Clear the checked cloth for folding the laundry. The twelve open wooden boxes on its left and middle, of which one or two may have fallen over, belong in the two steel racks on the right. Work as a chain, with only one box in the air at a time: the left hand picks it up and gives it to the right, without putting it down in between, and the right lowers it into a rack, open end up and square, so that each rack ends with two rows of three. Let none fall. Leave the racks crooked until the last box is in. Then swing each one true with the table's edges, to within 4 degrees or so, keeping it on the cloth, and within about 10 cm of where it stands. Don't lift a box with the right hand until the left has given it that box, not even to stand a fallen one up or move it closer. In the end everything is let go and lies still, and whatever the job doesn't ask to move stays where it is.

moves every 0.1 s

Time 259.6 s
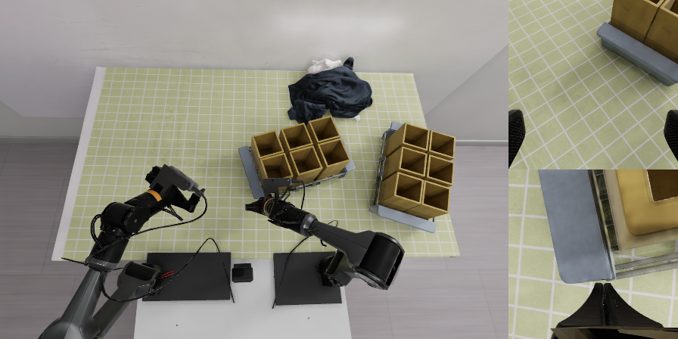C569 R515735303487594532599511507000 L458685308541572556581499441099

R492501515500505500500
R487498518501506501500
R485496520501507501500
R484496521501508501500
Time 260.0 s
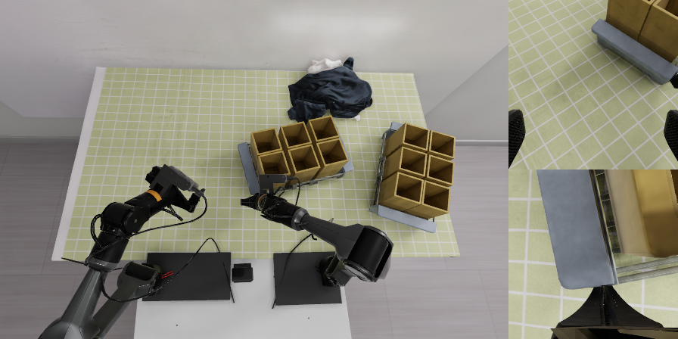C569 R510736308489594533599511502000 L458685308541572556581499441099

R484496521501508501500
R485496521501508501500
R485496521501508501500
R485496521501508501500
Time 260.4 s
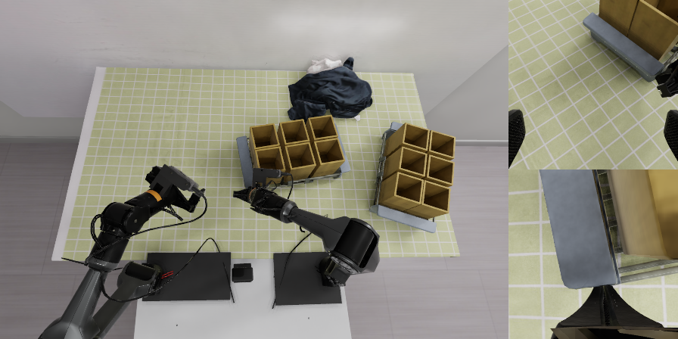C569 R505736313491594534599511494000 L458685308541572556581499441099

R486496522500508501500
R487496522500508500500
R488496521501508500500
R493496516501507501500
